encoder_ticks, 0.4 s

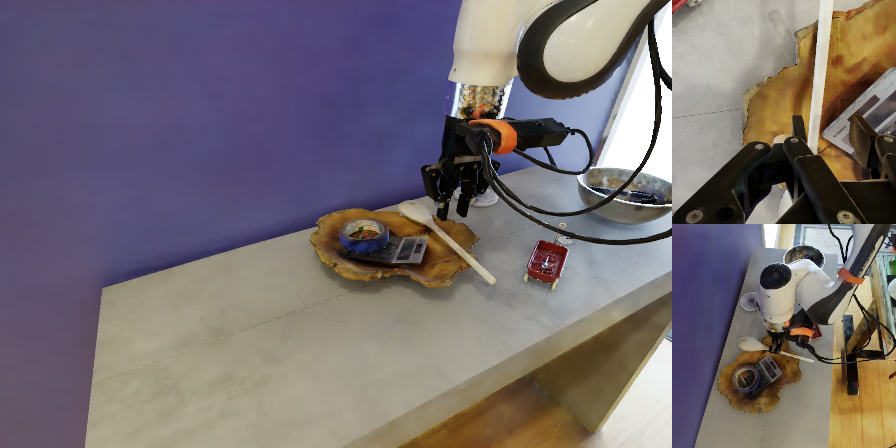R joints 16 27 16 -118 -11 145 50, 507 318 115, 1 3 -100, 19 98 3, 37. Camera 136 757 436, 74 -41 -54, -50 -87 -2
2230,2350,2225,708,1927,3696,2621,37

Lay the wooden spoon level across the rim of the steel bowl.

2252,2362,2215,732,1919,3665,2660,37
